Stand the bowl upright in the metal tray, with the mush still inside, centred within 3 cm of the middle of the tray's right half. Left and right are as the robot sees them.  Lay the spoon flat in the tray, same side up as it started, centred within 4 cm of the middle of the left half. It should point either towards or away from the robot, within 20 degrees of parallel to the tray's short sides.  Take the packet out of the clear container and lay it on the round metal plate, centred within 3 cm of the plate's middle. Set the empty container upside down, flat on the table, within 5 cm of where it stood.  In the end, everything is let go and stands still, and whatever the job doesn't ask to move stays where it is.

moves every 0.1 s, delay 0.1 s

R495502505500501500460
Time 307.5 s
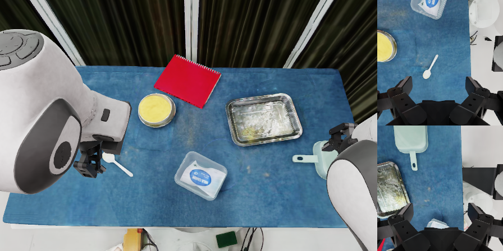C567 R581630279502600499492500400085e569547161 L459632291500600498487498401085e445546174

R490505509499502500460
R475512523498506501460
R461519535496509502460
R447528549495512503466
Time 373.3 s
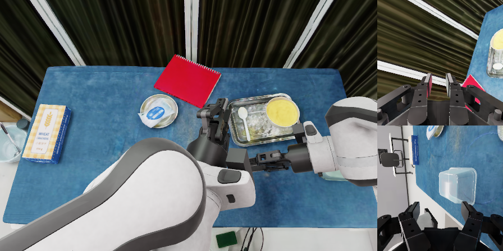C567 R547669291412547496547588501066e582544224 L524608307532530590530587460024e418546193

hold
hold
hold
hold
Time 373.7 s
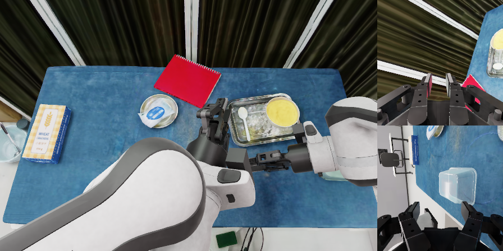C567 R547669291412547496547588501066e582544224 L523608307532530590530586460024e418546193

hold
hold
hold
hold
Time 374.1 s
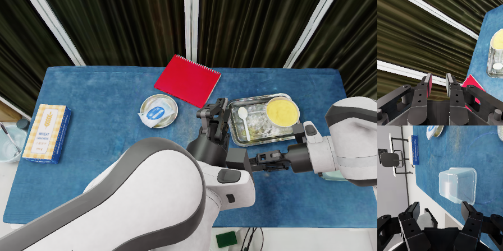C567 R547669291412547496547588501066e582544224 L523608307532530590530586460024e418546193

done
